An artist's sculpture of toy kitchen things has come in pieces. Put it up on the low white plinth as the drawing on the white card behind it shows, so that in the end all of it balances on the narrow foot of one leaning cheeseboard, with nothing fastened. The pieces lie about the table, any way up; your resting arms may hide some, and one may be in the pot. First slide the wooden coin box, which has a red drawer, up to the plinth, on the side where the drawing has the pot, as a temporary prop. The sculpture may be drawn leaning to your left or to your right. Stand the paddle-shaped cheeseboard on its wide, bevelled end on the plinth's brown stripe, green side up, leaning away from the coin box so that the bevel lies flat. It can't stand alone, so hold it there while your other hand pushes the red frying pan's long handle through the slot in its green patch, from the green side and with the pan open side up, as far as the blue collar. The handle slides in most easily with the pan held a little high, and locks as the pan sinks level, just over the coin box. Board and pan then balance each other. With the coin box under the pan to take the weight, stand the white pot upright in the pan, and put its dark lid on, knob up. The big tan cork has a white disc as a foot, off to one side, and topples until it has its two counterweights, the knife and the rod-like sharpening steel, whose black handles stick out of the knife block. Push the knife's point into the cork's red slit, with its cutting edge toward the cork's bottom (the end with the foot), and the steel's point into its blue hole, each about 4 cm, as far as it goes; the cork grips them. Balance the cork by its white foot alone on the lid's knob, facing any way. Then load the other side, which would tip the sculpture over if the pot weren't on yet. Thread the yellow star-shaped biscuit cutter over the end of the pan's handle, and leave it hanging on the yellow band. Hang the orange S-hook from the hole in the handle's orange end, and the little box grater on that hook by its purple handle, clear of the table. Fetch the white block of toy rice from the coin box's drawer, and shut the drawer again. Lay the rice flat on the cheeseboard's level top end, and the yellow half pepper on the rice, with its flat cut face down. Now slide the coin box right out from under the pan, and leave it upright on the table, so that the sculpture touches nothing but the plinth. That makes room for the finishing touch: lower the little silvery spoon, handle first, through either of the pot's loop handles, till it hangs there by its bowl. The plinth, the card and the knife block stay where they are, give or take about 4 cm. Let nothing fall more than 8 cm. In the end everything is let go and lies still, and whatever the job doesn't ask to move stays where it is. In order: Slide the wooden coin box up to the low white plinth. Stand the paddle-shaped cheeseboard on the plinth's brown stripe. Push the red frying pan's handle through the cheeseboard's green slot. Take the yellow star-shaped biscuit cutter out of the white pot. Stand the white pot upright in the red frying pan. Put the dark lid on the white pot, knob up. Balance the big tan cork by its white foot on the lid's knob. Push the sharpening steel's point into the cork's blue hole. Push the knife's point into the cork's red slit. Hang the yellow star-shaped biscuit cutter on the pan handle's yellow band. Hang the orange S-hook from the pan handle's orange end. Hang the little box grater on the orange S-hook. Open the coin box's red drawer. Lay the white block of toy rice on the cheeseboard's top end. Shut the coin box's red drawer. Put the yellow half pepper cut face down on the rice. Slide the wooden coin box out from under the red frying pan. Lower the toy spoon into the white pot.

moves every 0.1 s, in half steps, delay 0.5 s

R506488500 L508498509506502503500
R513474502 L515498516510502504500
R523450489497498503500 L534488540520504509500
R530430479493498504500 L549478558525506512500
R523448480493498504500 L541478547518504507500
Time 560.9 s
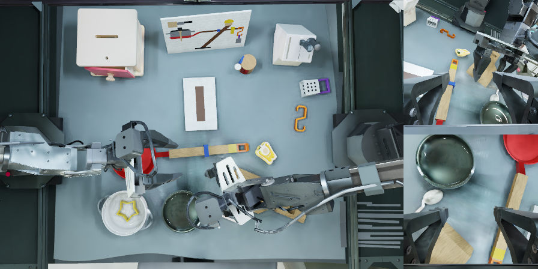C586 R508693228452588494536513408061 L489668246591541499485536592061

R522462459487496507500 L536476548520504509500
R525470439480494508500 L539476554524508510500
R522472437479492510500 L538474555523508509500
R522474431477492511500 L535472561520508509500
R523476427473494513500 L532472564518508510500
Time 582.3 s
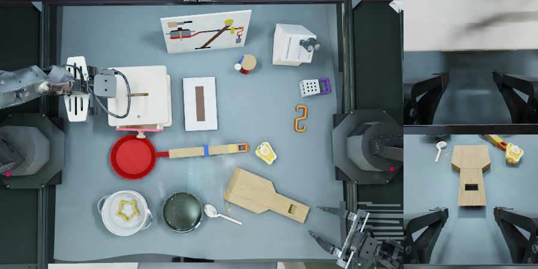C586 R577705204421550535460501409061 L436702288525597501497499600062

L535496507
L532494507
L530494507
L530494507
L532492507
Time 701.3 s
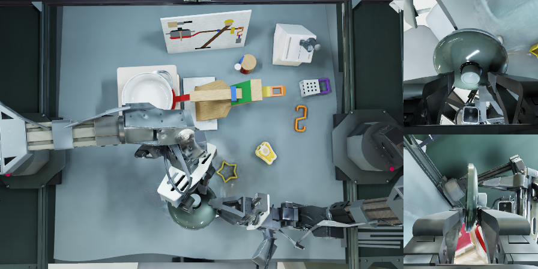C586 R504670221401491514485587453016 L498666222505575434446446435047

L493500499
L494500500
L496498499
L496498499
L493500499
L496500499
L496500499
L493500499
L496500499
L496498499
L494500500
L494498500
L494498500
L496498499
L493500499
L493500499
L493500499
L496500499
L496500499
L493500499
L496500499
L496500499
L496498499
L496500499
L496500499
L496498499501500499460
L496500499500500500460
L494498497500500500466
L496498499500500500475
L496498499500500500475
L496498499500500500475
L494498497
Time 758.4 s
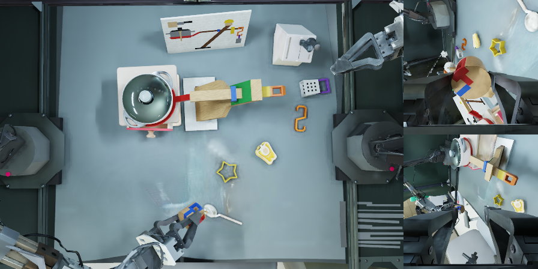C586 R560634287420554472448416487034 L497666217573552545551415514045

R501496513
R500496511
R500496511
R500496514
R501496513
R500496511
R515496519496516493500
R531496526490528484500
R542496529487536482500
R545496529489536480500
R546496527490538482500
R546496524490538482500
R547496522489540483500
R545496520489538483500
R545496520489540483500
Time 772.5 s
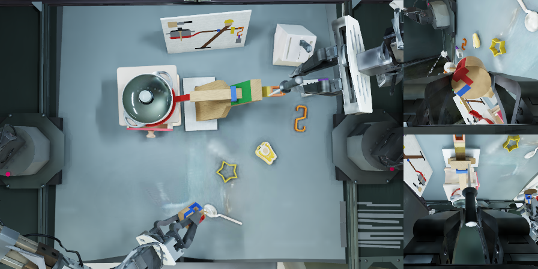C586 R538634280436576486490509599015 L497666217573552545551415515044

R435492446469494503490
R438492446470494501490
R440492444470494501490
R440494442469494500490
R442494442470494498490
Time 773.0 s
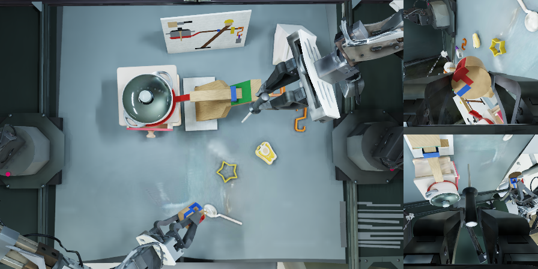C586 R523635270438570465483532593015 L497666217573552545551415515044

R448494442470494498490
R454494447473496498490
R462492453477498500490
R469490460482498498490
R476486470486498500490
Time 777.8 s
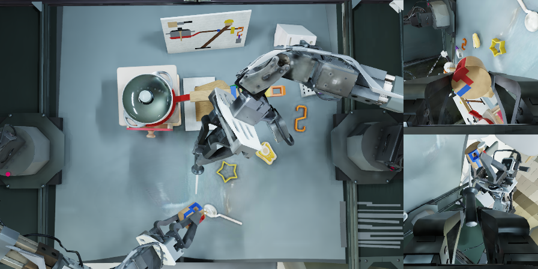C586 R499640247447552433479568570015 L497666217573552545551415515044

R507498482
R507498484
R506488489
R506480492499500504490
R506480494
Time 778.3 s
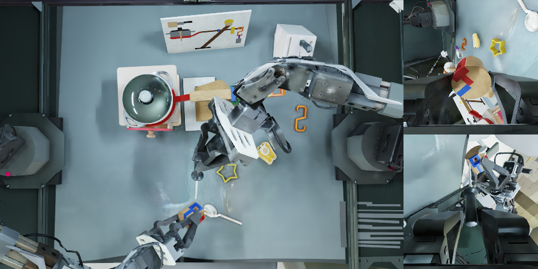C586 R498644243447553433480569570015 L497666217573552545551415515044

R506482494
R504484496
R506484494
R506484494
R506484494
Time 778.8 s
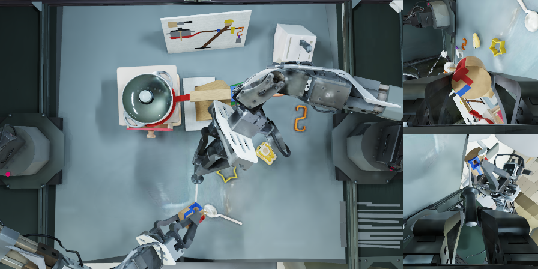C586 R498644242447552433480569570015 L497666217573552545551415515044

R506484494
R506484494
R504484496
R504484493
R504488496
R504490496
R504490496
R503490494
R504492496
R503490494
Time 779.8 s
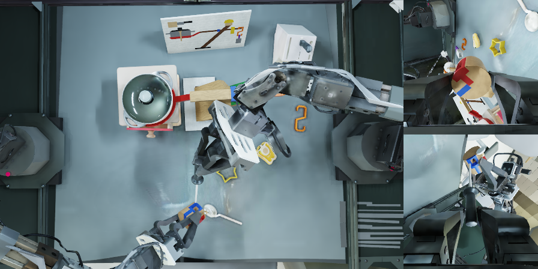C586 R499643242446552433479568570015 L497666217573552545551415515044

R503492497
R503490497
R503492497
R503492497
R503492497
R503492497
R503490497
R503494497
R503496497
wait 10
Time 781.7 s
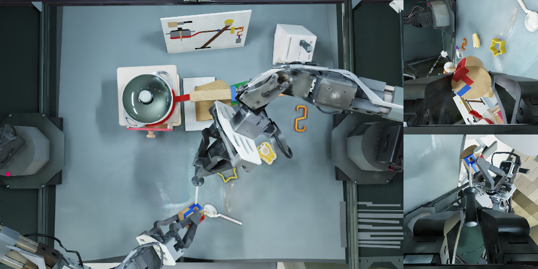C586 R499642241446551433478568570015 L497666217573552545551415515044

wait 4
R500512497497500497490
R499524496
R499524493499500496490
R499522490
R497522489
R497524489
R496522493
R496522493
R496522490
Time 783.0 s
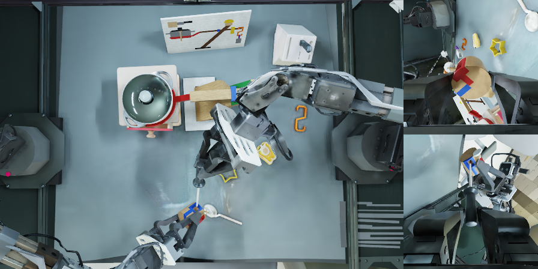C586 R499644240447551433480570569015 L497666217573552545551415515044

R497522491
R499520493
R497518497
R497508500500500500490
R497496503501500501490
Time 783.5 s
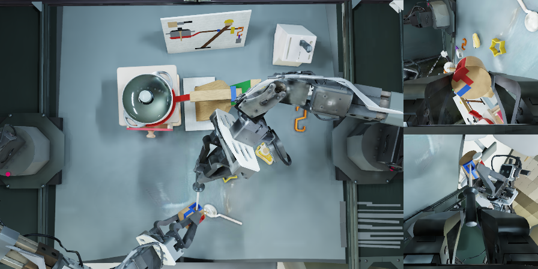C586 R499646238446551433480570569015 L497666217573552545551415515044

R497496503
R497498503
R497496503
R497496503
R497496503
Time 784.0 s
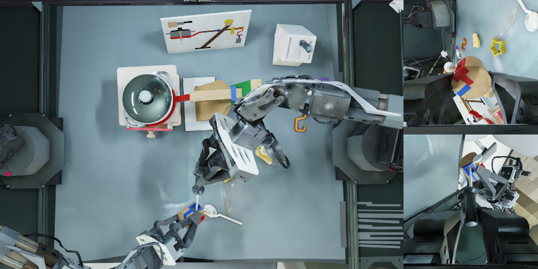C586 R499647237446551433480570569015 L497666217573552545551415515044

R497496503
R497496503
R497496500
R497496503
R497498503
R497496503
R497496503
R497496503
R499510499500500500490
R497520494499500496490
R499524487
R500528483
R499530482
R499532479
R500528483
R502528484
R502526484
R502526484 L501500504
R503524486
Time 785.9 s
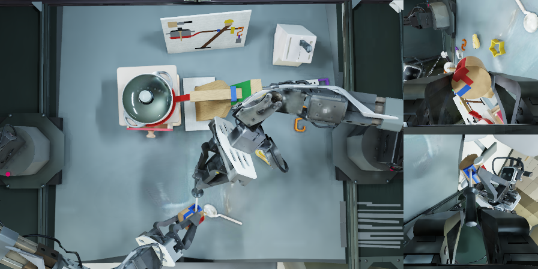C586 R498649234446551433481570568015 L497666216573552544552415514044

R503520489
R503510492501498499490
R501502493501498501490
R503502494
R503504494
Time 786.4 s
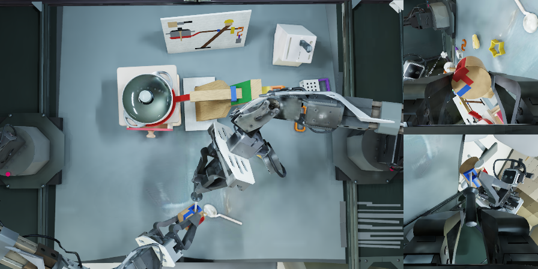C586 R498651232446551433481570568015 L497666216573552544552416514044

R503504492
R503504494
R503504494
R503504494
R503504494
R503504494
R503504494
R503504494
R503504494
R501504493
R503504494
R503504492
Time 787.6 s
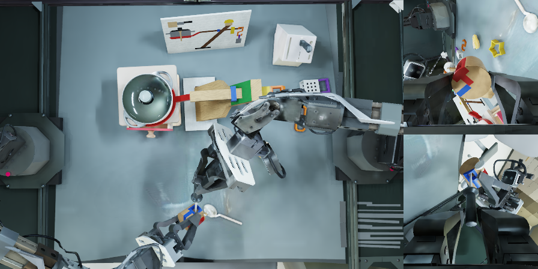C586 R498652232446551433480570569015 L497666216573552544551415514044

R501504493499498499521
R501504493500498497521
R503504494500498497517
R500504500 L496502490
R499504504 L494504486
R499502504 L496502487
R499502504 L497502489
R499502504 L497502491
R499502504 L499502496
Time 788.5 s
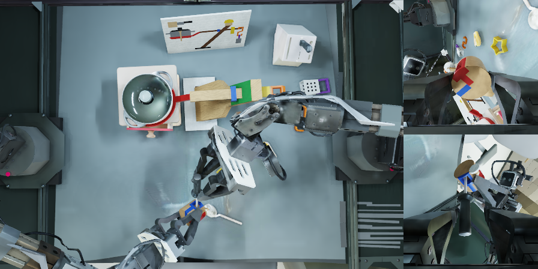C586 R499652231447551433480570569035 L498666218572551546551415515044

L499502496
R499502504 L499502496
R499502504 L499502496
R497502506 L499502496
R499502504 L499502496
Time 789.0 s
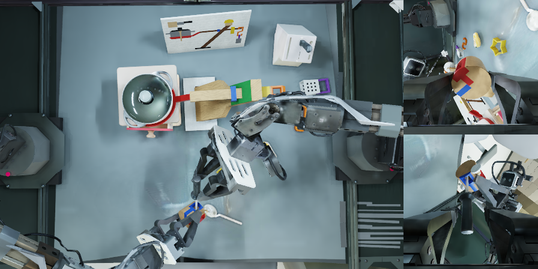C586 R499652231447551433480570569035 L498666217573552545551415515044

R499504504
R499504504
R499502504
R497502506
R499502504
R499504504
R497502503
R499500504
R499502504
R499504504
R499502504
R497502506
R499502504
R499502504
R503498509
R506494514
R514486526
R521476538
R527470547501504504500 L501502501494496503490
R532472550503502503500 L500504500490494504490
R539480554511498506500 L501508504480490506490
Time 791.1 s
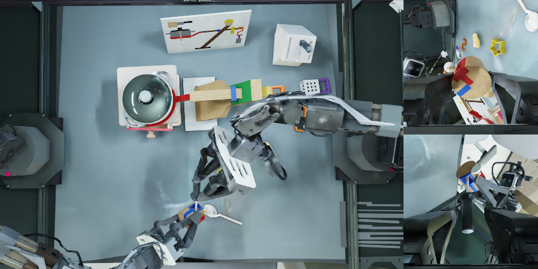C586 R499652231448551432480570568035 L497666217573552545551415515044

R546488556518492510500 L506508503472486505490
R555494561527490513500 L510504504463482505490
R559500566532488516500 L511502506459478504490
R563506564537486514500 L511496503458478502490
R565508563537484514500 L513492499458480502490
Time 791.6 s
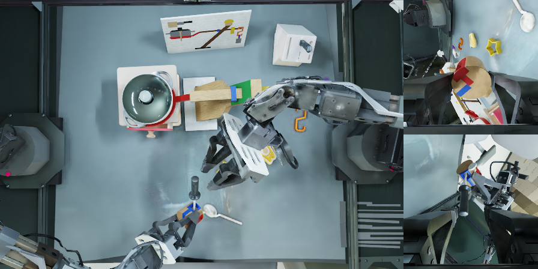C586 R506646240447552433477567571035 L496669216569558544554419522044

R545508543524490507500 L511486497469486500490
R546510544524490507500 L513480496469486497490
R555514547530486507500 L513478490463484497490
R542512540523490506500 L514476494472488497490
R536510543524490504500 L517474494469486497490
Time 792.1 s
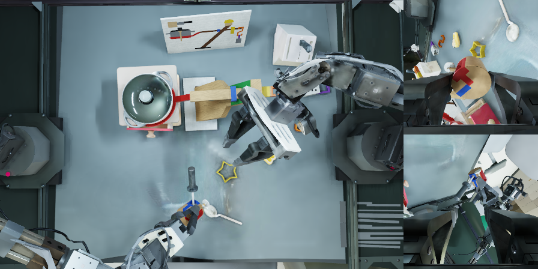C586 R517645251447560441462546580035 L496673217560572536554431548044

R539510548530484507500 L518470490463484497490
R541508561535480507500 L521466487458482494490
R538506567535480507500 L524460485455480494490
R535504567537478506500 L526456483455482494490
R533500568538478507500 L527452482453482493490
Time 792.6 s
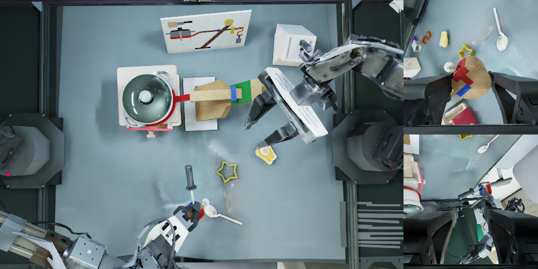C586 R526646258448567448452528583035 L497674215555579527550443566044

R538498572540478506500 L530446482455482491490
R540496572538476505500 L531442480455482491490
R545496574537476500500 L533438482453482490490
R548494574537476500500 L534432483455482488490
R553494571537474497500 L534428486455482488490
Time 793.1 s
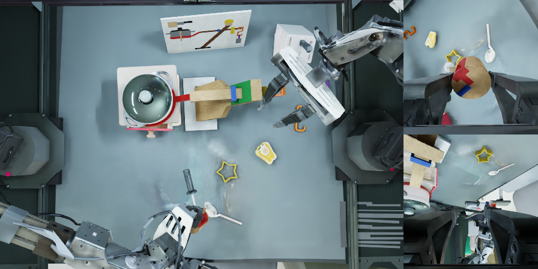C586 R535647270452577458437503577035 L499672212551586509540467586044

R557494573538474496500 L534424486455482488490
R560492573535474493500 L537420489456484487490
R563492573535474493500 L535420490458484486490
R543494550523484495500 L527432496472490486490
R538508550523484492500 L521440499479492487490
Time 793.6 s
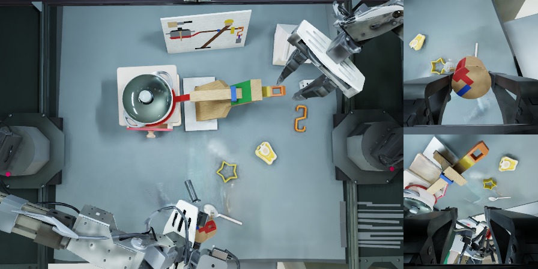C586 R545647283458586470422482560035 L504665207553584490527495596044

R538520555526478489500 L518448499483494489490
R536538565528474486500 L516452502487496490490
R529554567526474486500 L514456506493498490490
R519546548518482490500 L511464506494500491490
R518548538514484489500 L510466504497500491490
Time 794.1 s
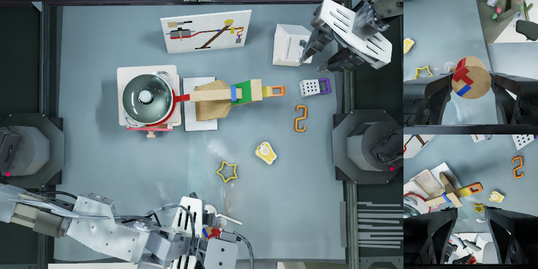C586 R555646294466592482412475541035 L508657205557579476518517597044

R520546537513482487500 L510466504497500491490
R520548537513482487500 L508466506497500491490
R517536528509488492500 L510466504497500491490
R515530524507490493500 L510468504497500491490
R515530521506490492500 L508466506497500491490
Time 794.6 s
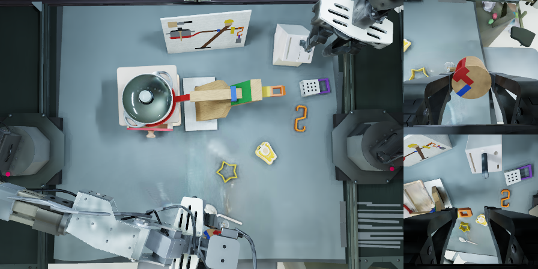C586 R560654304474596494405476520035 L509655204558577473516522596044

R515528521506490492500 L508466506497500491490
R514526520506492492500 L508468506497500491490
R515526519506492492500 L508466506499500490490
R511524517504494493500 L508468506499500490490
R510522516503494494500 L511468506497500491490
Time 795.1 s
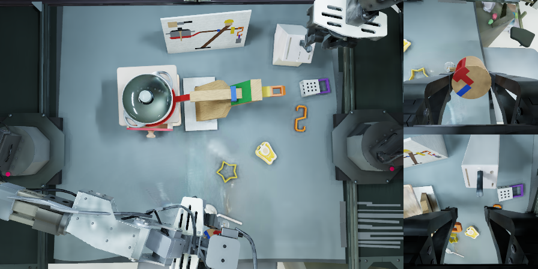C586 R563660309480598498402480507035 L509655204558577473516522596044

R511522514503492494500 L508468506497500491490
R511516511503494494500 L507470504499500493490
R510512510 L508468506499500493490
R508510509 L507470504499500493490
R507510507 L510470504497500491490
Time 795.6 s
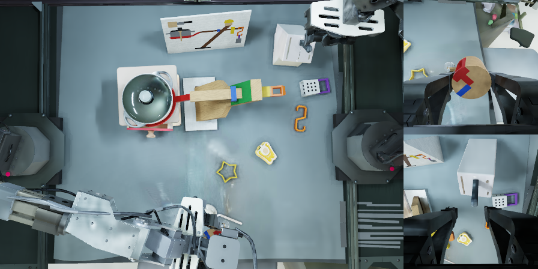C586 R564663311483599501401483502035 L509655204558577473516522596044

R507510507 L510470504497500491490
R507508507 L510470504497500491490
R507508507 L510470504497500491490
R506508506 L510470504497500491490
R504504504 L508470506497500491490
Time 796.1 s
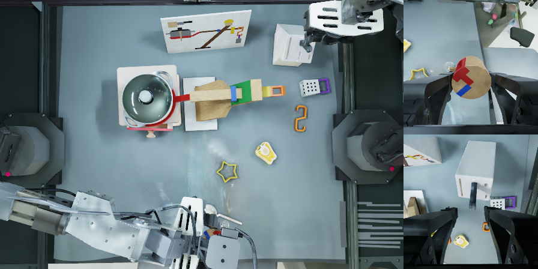C586 R564664312484599502401484500035 L509655204558577473516522596044

R503504503 L508470506497500491490
L508472506499500493490
L508472506500500492490
L508470506497500491490
L508472506499500493490
L508472506497500491490
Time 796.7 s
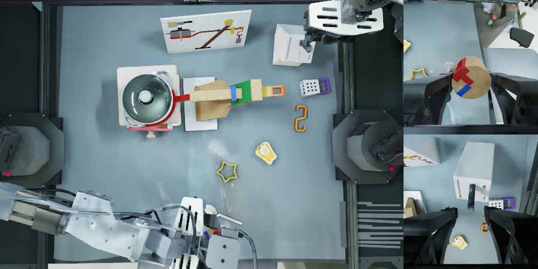C586 R565665312485599502401485499035 L509655204558577473516522596045

L508472506497500491490
L508472506497500491490
L507472507499500493490
L508472506499500493490
L507472507499500493490
L507470504499500493490
L508472506499500493490
L507472504499500493490
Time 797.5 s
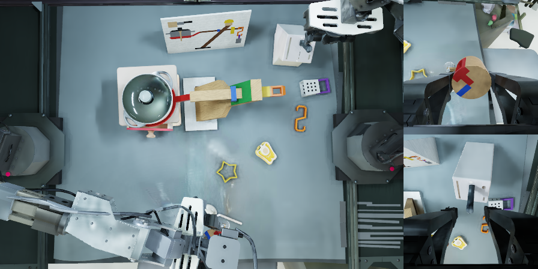C586 R565665312485599502401485499035 L509655204558577473516522596045

L510470504497500491490
L508472503497500491490
L510470504497500491490
L507472504499500493490
L507474504499500493490
L508472503497500491490
L507470504497500491490
L508472506499500493490
L507472504499500493490
L507472504499500493490
L508472506497500491490
L508472503497500491490
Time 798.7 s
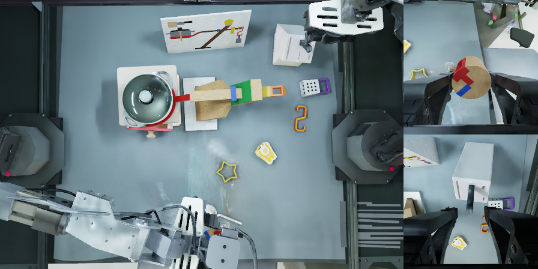C586 R565665312485599502401485500035 L509655204559577473516522596045

R492496500501502496500 L507472504499500493490
R486496500503504492500 L508472506499500493490
R480500500503508489500 L506470503497500494490
R476506498503508486500 L508472506496500493490
R484516498503506489500 L510470504497500491490
R490522499501502493500 L510468504497500491490
R494522500 L508470506499500490490
R496524496 L508472506499500493490
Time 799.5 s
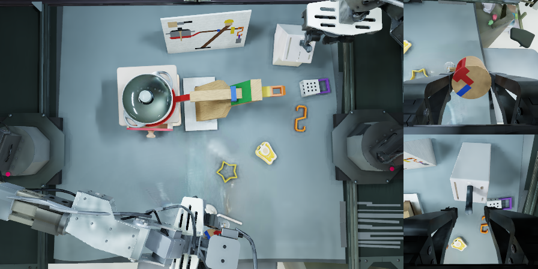C586 R565666312490599502401490503035 L509655204558577473516521596045

R496522496 L508472506499500493490
R496520496 L508474506499500493490
R496518496 L508472506499500493490
R496512496 L510472504497500491490
R496512496 L508472506499500493490
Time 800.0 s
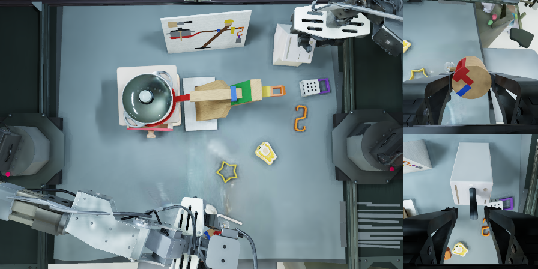C586 R563671313495600503400495506035 L509654204558577473516522596045

R496510496 L510472504497500491490
R497508497 L508472506499500493490
R500506497 L508472506499500493490
L508470506497500491490
L510472504497500491490
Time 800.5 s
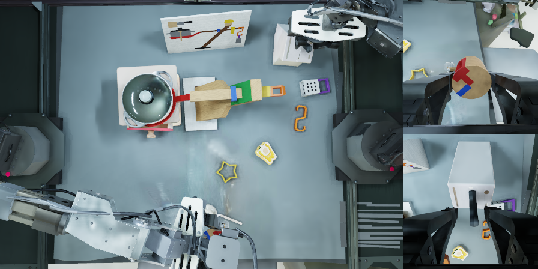C586 R563674313495600503400495506035 L509655204558577473516522596045

L510470504497500491490
L508472506499500493490
L508472506499500493490
L508472506499500493490
L508472506499500493490
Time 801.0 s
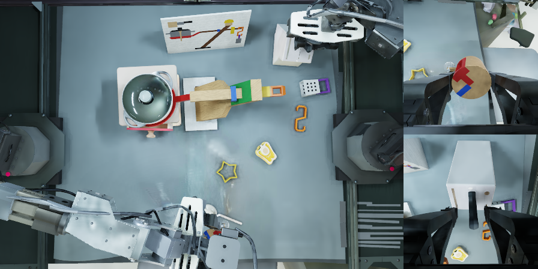C586 R563675313495600503400495506035 L509655204558577473516522596045

L508470506497500491490
L510472504497500491490
L510470504497500491490
L508472506499500493490
L508472506499500493490
L508470506497500491490
L510472504497500491490
R499498501500502500464 L508472506497500491490
R500498500500502500464 L508472506499500493490
R499498501500500500479 L508472506499500493490
R500498500500500500489 L508472506499500493490
R497498500500500500489 L508472506499500493490
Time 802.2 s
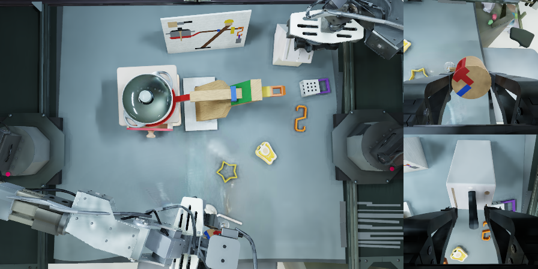C586 R563675312496600503400496506035 L509655204558577473516522596045

R500498500500500500489 L508470506497500491490
R500498500 L510472504497500491490
L508472506497500491490
L508472506499500493490
L510472507499498493490
